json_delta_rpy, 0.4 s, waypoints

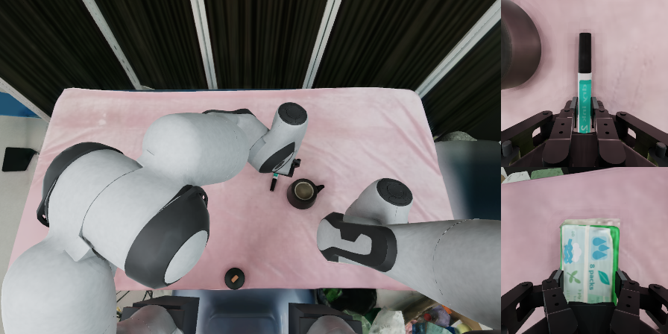R 282 -291 45, -15 1 -99, 10 100 0, 53. L 514 -96 24, 0 0 -100, 23 97 0, 15. Camera 163 -14 881, 37 1 -93, 5 -100 1

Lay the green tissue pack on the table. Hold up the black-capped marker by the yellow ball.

{"right": {"position": {"x": -2.6, "y": 0.0, "z": 23.6}, "rotation": {"roll": 0.5, "pitch": 0.5, "yaw": 0.1}, "grip": 0.15}, "left": {"position": {"x": 0.0, "y": 8.5, "z": 27.3}, "grip": 0.00}}
